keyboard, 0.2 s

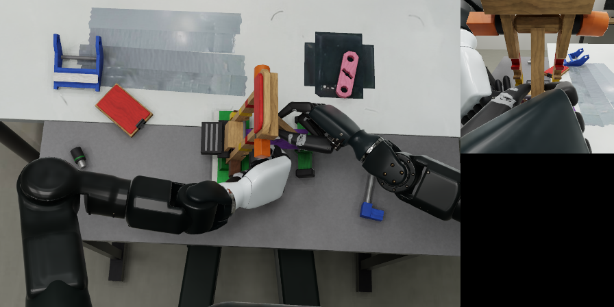R 82 982 321, -99 17 1, 1 0 100, 15, tips -12 77 195, -5 112 194, -15 81 136, -37 91 130, -58 103 126. L 62 1079 263, 2 92 40, 100 -3 1, 13, tips 19 66 196, 27 134 186, 33 95 136, 54 101 128, 77 112 122. Camera 1140, 0 96 26, 100 0 0

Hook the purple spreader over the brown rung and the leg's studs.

R> a1 w1 x15 L> a2 r1 x13
